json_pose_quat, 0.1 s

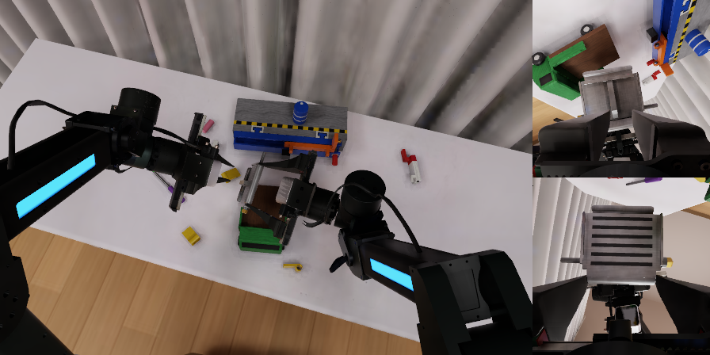R 377 64 168, 17 98 -13, -95 13 -28, 74. L 391 129 170, 18 -79 -59, 90 -11 43, 23. Camera 149 6 763, 38 7 -92, 20 -98 0
{"right": {"position": [0.377, 0.064, 0.168], "rotation": [0.561, -0.558, 0.501, 0.350], "gripper": 0.074}, "left": {"position": [0.391, 0.129, 0.170], "rotation": [0.420, 0.724, 0.518, -0.176], "gripper": 0.023}}

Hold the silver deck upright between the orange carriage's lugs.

{"right": {"position": [0.380, 0.072, 0.172], "rotation": [0.601, -0.586, 0.439, 0.320], "gripper": 0.033}, "left": {"position": [0.391, 0.129, 0.169], "rotation": [0.420, 0.725, 0.517, -0.176]}}
